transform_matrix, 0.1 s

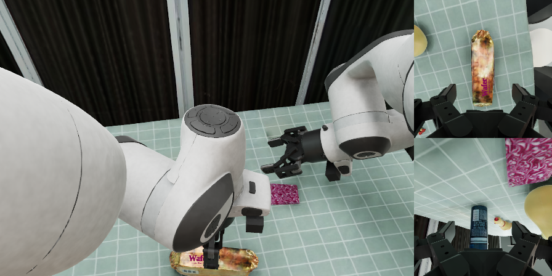R 589 -135 71, 25 77 -58, -95 31 0, 79. L 333 5 132, 0 0 -100, -100 8 0, 80. Camera 36 5 755, 67 2 -74, 0 -100 -2
right matrix: -0.181 -0.950 0.254 0.589 -0.556 0.312 0.771 -0.135 -0.811 -0.001 -0.585 0.071; gripper: 0.079
left matrix: -0.084 -0.996 0.003 0.333 -0.996 0.084 0.002 0.005 -0.002 -0.003 -1.000 0.132; gripper: 0.080

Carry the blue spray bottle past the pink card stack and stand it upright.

right matrix: -0.183 -0.949 0.257 0.597 -0.549 0.315 0.774 -0.127 -0.815 0.000 -0.579 0.070; gripper: 0.080
left matrix: -0.083 -0.997 0.005 0.333 -0.997 0.083 0.002 0.005 -0.003 -0.004 -1.000 0.132
